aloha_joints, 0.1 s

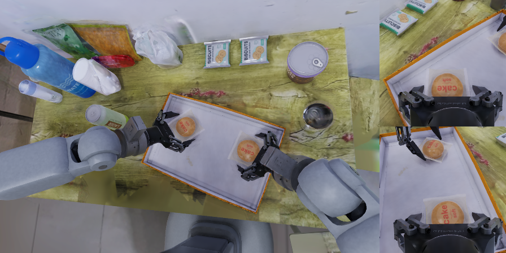R joints -61 28 -9 110 27 -33 -28, 363 -175 26, 28 51 -82, 86 -50 -1, 101. L joints 11 -43 66 -104 -71 33 -13, 435 12 28, 33 -48 -81, -82 -57 0, 101. Camera 310 -203 719, 17 28 -94, 5 -96 -28
[0.192, -0.754, 1.149, -1.814, -1.232, 0.571, -0.226, 0.99, -1.070, 0.483, -0.160, 1.918, 0.470, -0.579, -0.490, 0.99]

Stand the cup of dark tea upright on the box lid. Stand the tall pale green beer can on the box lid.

[0.169, -0.681, 1.136, -1.897, -1.253, 0.599, -0.231, 1.00, -1.083, 0.383, -0.141, 1.978, 0.544, -0.563, -0.475, 1.00]
